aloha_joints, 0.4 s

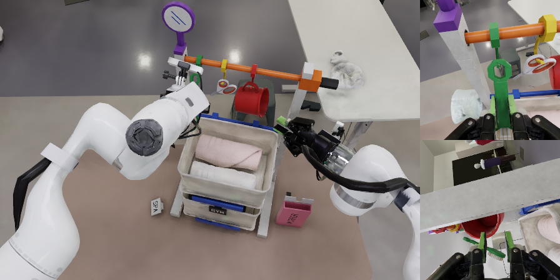R joints 39 -30 -22 -132 100 155 -13, 558 -222 464, 70 71 -5, -17 9 -98, 31. L joints -47 -5 9 -90 28 135 -32, 592 33 553, 79 -21 -57, -26 -97 0, 18. Camera 3 -10 1233, 55 0 -84, -1 -100 0
[-0.812, -0.090, 0.158, -1.573, 0.485, 2.356, -0.562, 0.21, 0.675, -0.531, -0.381, -2.298, 1.741, 2.709, -0.232, 0.35]

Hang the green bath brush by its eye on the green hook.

[-0.810, -0.063, 0.169, -1.573, 0.492, 2.380, -0.579, 0.00, 0.675, -0.531, -0.381, -2.298, 1.741, 2.709, -0.232, 0.36]
